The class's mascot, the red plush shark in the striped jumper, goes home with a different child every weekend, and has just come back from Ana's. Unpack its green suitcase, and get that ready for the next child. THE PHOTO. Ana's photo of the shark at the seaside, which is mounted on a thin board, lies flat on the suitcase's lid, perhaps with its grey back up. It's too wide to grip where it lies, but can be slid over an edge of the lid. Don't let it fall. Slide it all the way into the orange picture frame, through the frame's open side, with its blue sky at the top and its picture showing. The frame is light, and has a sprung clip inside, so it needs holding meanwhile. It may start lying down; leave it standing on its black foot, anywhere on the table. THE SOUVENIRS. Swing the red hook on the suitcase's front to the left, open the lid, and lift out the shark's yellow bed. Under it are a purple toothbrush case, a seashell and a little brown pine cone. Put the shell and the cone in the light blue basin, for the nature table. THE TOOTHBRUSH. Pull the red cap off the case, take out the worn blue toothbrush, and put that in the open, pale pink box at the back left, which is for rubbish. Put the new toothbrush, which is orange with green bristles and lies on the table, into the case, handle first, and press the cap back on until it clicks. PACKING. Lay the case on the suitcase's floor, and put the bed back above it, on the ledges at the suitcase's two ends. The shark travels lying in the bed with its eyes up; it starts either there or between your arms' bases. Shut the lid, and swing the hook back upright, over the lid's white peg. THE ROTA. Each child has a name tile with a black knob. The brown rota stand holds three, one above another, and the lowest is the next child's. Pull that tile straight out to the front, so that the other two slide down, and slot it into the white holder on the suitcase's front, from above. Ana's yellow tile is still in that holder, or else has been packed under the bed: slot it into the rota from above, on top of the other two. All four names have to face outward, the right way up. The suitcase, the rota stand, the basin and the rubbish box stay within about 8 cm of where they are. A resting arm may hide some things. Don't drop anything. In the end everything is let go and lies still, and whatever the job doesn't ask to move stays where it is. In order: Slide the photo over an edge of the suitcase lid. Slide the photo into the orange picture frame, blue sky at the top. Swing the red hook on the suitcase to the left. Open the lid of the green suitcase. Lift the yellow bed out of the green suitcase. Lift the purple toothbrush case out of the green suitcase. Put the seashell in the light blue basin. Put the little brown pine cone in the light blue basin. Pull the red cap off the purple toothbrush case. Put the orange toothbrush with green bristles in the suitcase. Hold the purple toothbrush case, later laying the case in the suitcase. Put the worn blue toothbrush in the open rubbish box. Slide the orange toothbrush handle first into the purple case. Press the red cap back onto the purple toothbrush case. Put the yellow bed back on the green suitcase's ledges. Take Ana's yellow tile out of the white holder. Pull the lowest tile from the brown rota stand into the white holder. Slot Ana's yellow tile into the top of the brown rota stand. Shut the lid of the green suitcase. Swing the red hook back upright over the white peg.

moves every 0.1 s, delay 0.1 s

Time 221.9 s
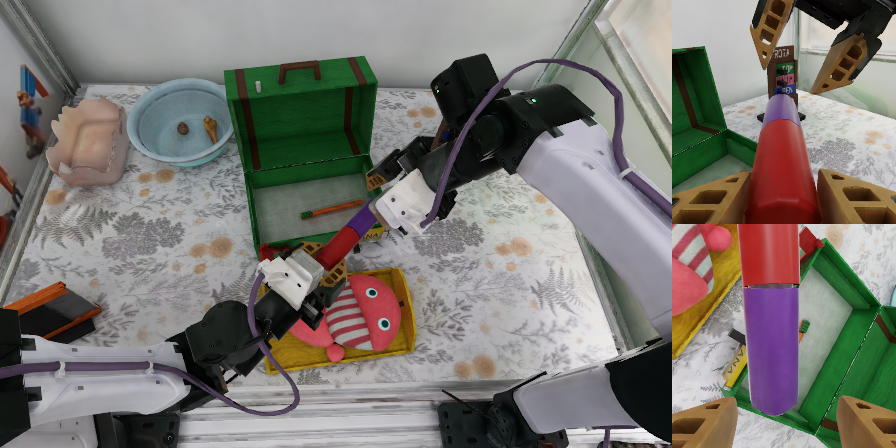C561 R526624327447584509435453560050 L508629309566500575575500434032

R505495494505498501500
R504493494505499501500
R503492495505499501500
R503492494505499501500
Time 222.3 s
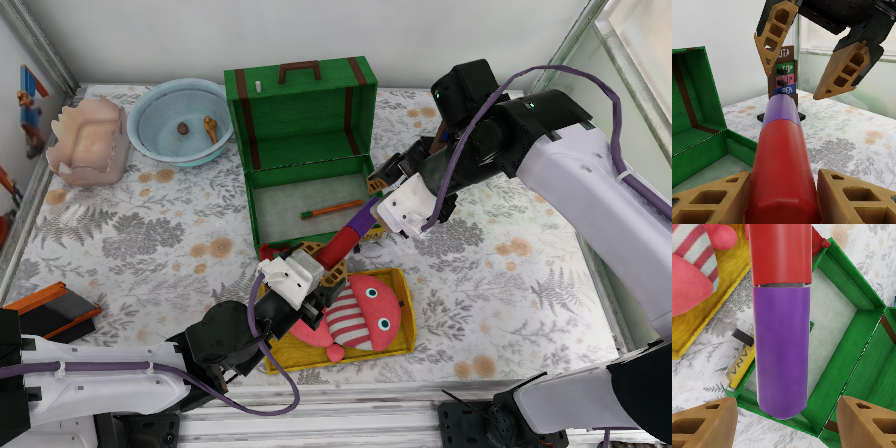C561 R526625326447585509435453560050 L508629309566500575575500434032

R504492494505499501500
R503493495504499501500
R502496498
hold
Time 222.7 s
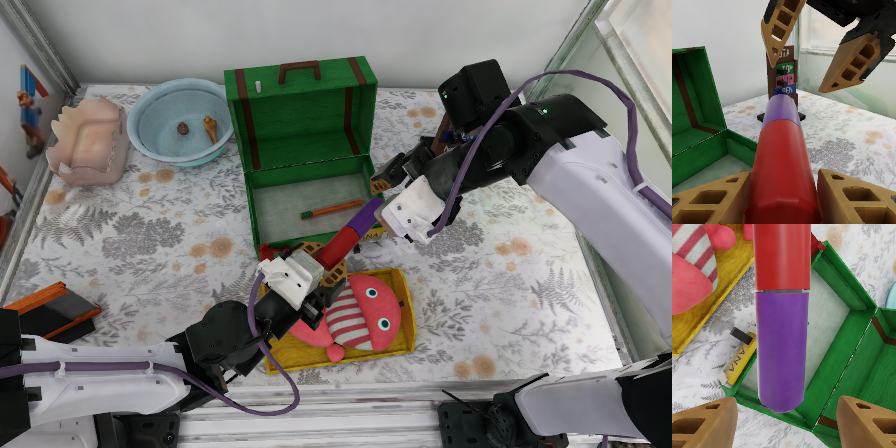C561 R527622325446583512435450557050 L508629309566500575575500434032

R501503500
hold
hold
hold
